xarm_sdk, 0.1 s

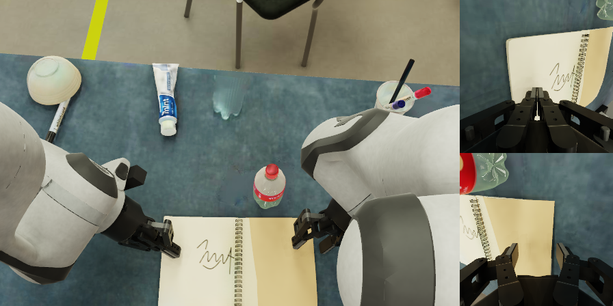R 307 -202 41, -23 42 -88, 0 -90 -43, 50. L 288 55 32, -21 -62 -75, 2 -77 63, 1. Camera 48 -63 1008, 41 2 -91, 4 -100 0
right.set_servo_cartesian([306.9, -202.3, 40.7, -153.7, 12.0, 6.0])
right.set_gripper_position(500)
left.set_servo_cartesian([288.1, 54.5, 32.5, 139.9, 10.2, -6.9])
left.set_gripper_position(13)

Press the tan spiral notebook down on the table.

right.set_servo_cartesian([309.0, -204.2, 34.8, -154.3, 11.2, 6.6])
right.set_gripper_position(503)
left.set_servo_cartesian([289.7, 52.3, 33.1, 139.2, 9.1, -6.6])
left.set_gripper_position(4)
